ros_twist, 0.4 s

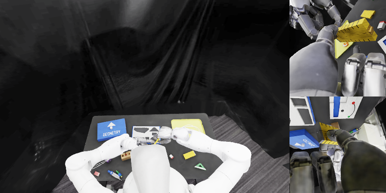R 405 -71 197, 4 35 -94, -69 -67 -28, 8, tips -40 -88 193, -40 -102 194, -22 -77 99, -3 -78 93, 16 -85 82. L 388 -32 186, -26 -95 -14, 21 8 -97, 55, tips -55 61 200, -55 126 199, -28 75 100, -8 77 94, 9 86 86. Camera -46 25 1231, 66 -2 -75, -7 -100 -3

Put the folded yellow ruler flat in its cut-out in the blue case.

right_twist: {linear: {x: 0.000, y: 0.000, z: 0.000}, angular: {x: 0.00, y: 0.00, z: 0.00}}
right_gripper: {position: 0.000}
right_thumb: {thumb_x: 0.000, thumb_y: 0.000, thumb_z: 0.000}
right_index: {index_x: 0.000, index_y: 0.000, index_z: 0.000}
right_middle: {middle_x: 0.000, middle_y: 0.000, middle_z: 0.000}
right_ring: {ring_x: 0.000, ring_y: 0.000, ring_z: 0.000}
right_little: {little_x: 0.000, little_y: 0.000, little_z: 0.000}
left_twist: {linear: {x: -0.004, y: -0.019, z: 0.000}, angular: {x: 0.00, y: -0.01, z: 0.00}}
left_gripper: {position: 0.057}
left_thumb: {thumb_x: 0.000, thumb_y: 0.000, thumb_z: 0.000}
left_index: {index_x: 0.000, index_y: 0.000, index_z: 0.000}
left_middle: {middle_x: 0.000, middle_y: 0.000, middle_z: 0.000}
left_ring: {ring_x: 0.000, ring_y: 0.000, ring_z: 0.000}
left_little: {little_x: 0.000, little_y: 0.000, little_z: 0.000}
